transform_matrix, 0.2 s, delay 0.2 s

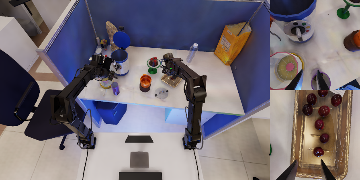R 482 -238 71, 37 -20 -91, -57 -82 -5, 40. L 409 181 169, 52 -35 -78, -49 -87 6, 25. Camera -172 12 916, 52 1 -85, 1 -100 -1
right matrix: 0.730 -0.575 0.369 0.482 -0.540 -0.817 -0.203 -0.238 0.418 -0.052 -0.907 0.071; gripper: 0.040
left matrix: 0.695 -0.492 0.525 0.409 -0.353 -0.869 -0.348 0.181 0.627 0.056 -0.777 0.169; gripper: 0.025

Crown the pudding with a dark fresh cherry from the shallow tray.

right matrix: 0.728 -0.630 0.271 0.471 -0.591 -0.776 -0.218 -0.243 0.348 -0.001 -0.938 0.069; gripper: 0.039
left matrix: 0.856 -0.396 0.334 0.412 -0.368 -0.918 -0.145 0.236 0.364 0.001 -0.931 0.130; gripper: 0.024
